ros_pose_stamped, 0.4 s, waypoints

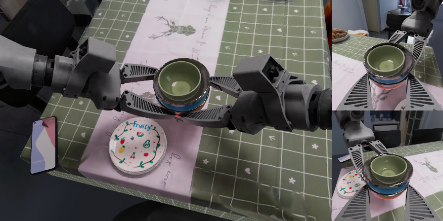R 496 -12 106, 26 77 -57, 95 -32 0, 99. L 495 63 108, 31 -76 -57, -93 -37 -1, 102. Camera 229 -60 563, 43 21 -88, 25 -96 -11
right_pose: {position: {x: 0.4958, y: -0.0118, z: 0.1063}, orientation: {x: -0.720, y: -0.518, z: -0.376, w: 0.267}}
right_gripper: {position: 0.0989}
left_pose: {position: {x: 0.4946, y: 0.0625, z: 0.1077}, orientation: {x: 0.734, y: -0.499, z: 0.384, w: 0.256}}
left_gripper: {position: 0.1015}

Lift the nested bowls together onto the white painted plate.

right_pose: {position: {x: 0.4462, y: 0.0292, z: 0.1047}, orientation: {x: -0.713, y: -0.527, z: -0.372, w: 0.275}}
right_gripper: {position: 0.0948}
left_pose: {position: {x: 0.4420, y: 0.1003, z: 0.1035}, orientation: {x: 0.739, y: -0.491, z: 0.383, w: 0.257}}
left_gripper: {position: 0.0976}
